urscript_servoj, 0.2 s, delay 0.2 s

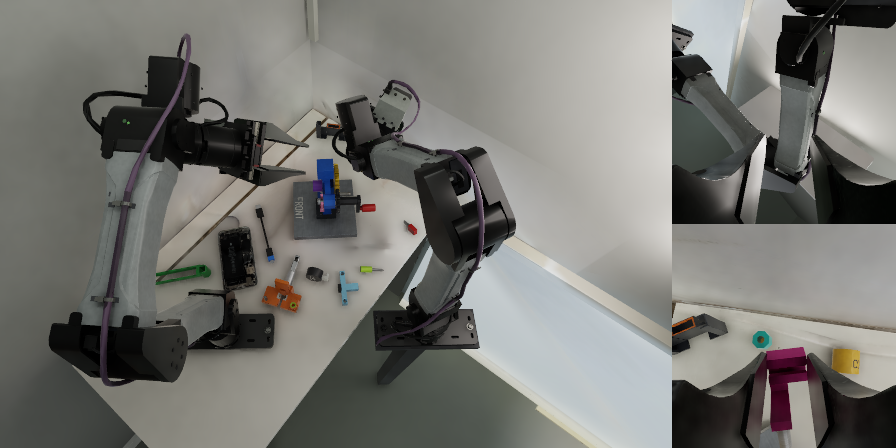R joints 24 95 54 -2 39 39, 413 -124 99, 78 -35 -52, -48 -86 -14, 32. L joints -5 63 78 -74 48 -80, 186 40 338, 29 -77 -56, 75 -18 63, 36. Camera -192 -8 837, 47 -2 -88, -2 -100 1
servoj([0.4110, 1.6520, 0.9465, -0.0299, 0.6843, 0.6892]) # right
rq_move(161) # right
servoj([-0.0788, 1.1000, 1.3689, -1.2841, 0.8443, -1.3948]) # left
rq_move(149) # left

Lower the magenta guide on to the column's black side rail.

servoj([0.4312, 1.4546, 0.9251, -0.1050, 0.5769, 0.9874]) # right
rq_move(204) # right
servoj([-0.0208, 1.1601, 1.4531, -1.2345, 0.8388, -1.0408]) # left
rq_move(84) # left
